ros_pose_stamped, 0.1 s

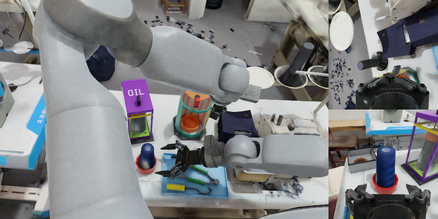R 419 133 53, 22 81 -54, 97 -26 0, 95. L 543 -78 217, 46 -26 -85, -81 26 -52, 0. Camera 10 200 854, 62 -10 -78, -6 -99 8
right_pose: {position: {x: 0.4186, y: 0.1326, z: 0.0529}, orientation: {x: -0.697, y: -0.535, z: -0.380, w: 0.289}}
right_gripper: {position: 0.0949}
left_pose: {position: {x: 0.5429, y: -0.0777, z: 0.2168}, orientation: {x: -0.553, y: 0.787, z: -0.249, w: 0.116}}
left_gripper: {position: 0.0000}

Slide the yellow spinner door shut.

right_pose: {position: {x: 0.4186, y: 0.1326, z: 0.0529}, orientation: {x: -0.697, y: -0.536, z: -0.380, w: 0.288}}
right_gripper: {position: 0.0964}
left_pose: {position: {x: 0.5629, y: -0.0911, z: 0.1801}, orientation: {x: -0.526, y: 0.803, z: -0.238, w: 0.149}}
